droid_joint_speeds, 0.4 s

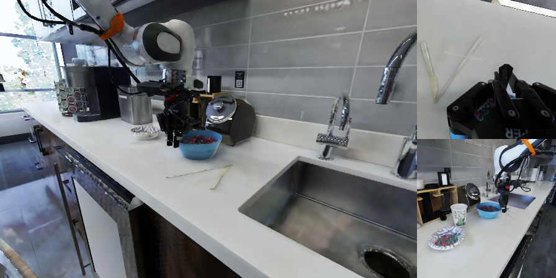R joints -10 3 -2 -129 -2 123 -12, 468 -106 232, -17 0 -99, -1 100 0, 23. Camera 28 -503 437, 81 49 -31, 52 -85 0

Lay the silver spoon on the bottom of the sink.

[0.00, 0.00, 0.00, 0.00, 0.00, 0.00, 0.01, 1.00]
